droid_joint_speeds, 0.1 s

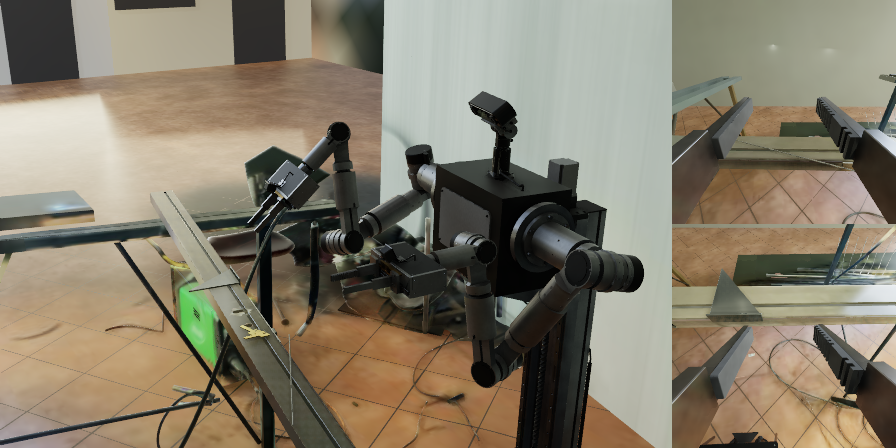R joints 166 -108 -75 -109 -31 131 -26, 585 -293 1179, 72 0 -69, -1 -100 -1, 48. L joints -104 -118 151 -139 66 88 -8, 575 241 1243, 100 2 -4, 2 -100 -1, 54. Torso joints 609. Base. Head -8 36. Camera 1085 1458 1840, -35 -87 -34, -93 38 0

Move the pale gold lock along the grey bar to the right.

[0.00, 0.00, 0.00, 0.00, 0.00, 0.00, 0.00, 0.50, -0.06, 0.00, -0.01, -0.06, -0.03, 0.10, 0.08, 0.41, 0.000, 0.000, 0.000, 0.00, 0.00, 0.00]
